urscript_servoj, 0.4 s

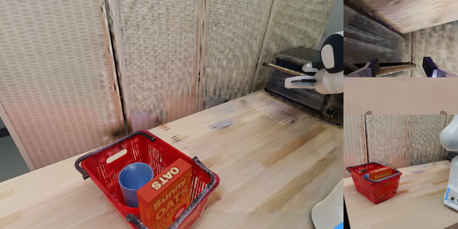R joints -19 4 -29 -150 156 144 -119, 348 -360 175, 74 -47 -48, 55 83 2, 81. Camera 8 477 502, 72 -45 -53, -54 -84 -2
servoj([-0.3278, 0.0662, -0.5133, -2.6212, 2.7152, 2.5050, -2.0837])
rq_move(3)

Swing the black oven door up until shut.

servoj([-0.3493, 0.1103, -0.5332, -2.5542, 2.7178, 2.5126, -2.0779])
rq_move(0)
